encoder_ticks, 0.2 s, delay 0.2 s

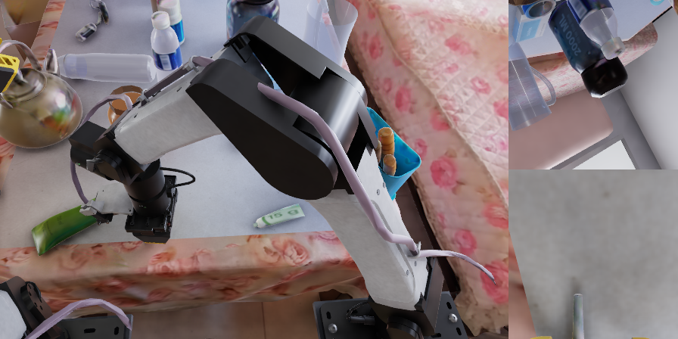R joints 59 129 83 -43 0 -25, 203 111 18, 1 1 -100, 100 -10 1, 28. L joints 30 59 58 -51 49 -105, 275 249 330, 74 -44 -51, 67 58 47, 25. Camera -91 -1 608, 57 -9 -82, -8 -100 6
2721,3511,2987,1556,2054,1766,28,2386,2714,2712,1473,2607,856,25

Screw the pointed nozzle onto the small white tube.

2722,3513,2970,1551,2055,1773,27,2386,2714,2712,1473,2607,856,25
